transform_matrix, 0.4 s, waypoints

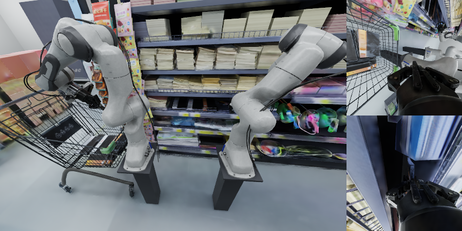R 497 -383 74, 92 16 -36, -35 -6 -93, 10. L 150 569 255, -4 -75 -66, -4 -66 75, 0. Camera -526 -7 689, 80 11 -58, 10 -99 -6
right matrix: 0.172 -0.353 0.920 0.497 -0.985 -0.058 0.162 -0.383 -0.004 -0.934 -0.358 0.074; gripper: 0.010
left matrix: 0.999 -0.037 -0.035 0.150 -0.051 -0.662 -0.748 0.569 0.004 0.749 -0.663 0.255; gripper: 0.000

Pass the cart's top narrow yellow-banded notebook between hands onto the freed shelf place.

right matrix: 0.188 -0.395 0.899 0.495 -0.982 -0.076 0.172 -0.380 0.001 -0.916 -0.402 0.065; gripper: 0.000
left matrix: 0.996 -0.064 -0.065 0.126 -0.091 -0.702 -0.707 0.587 0.000 0.710 -0.705 0.245
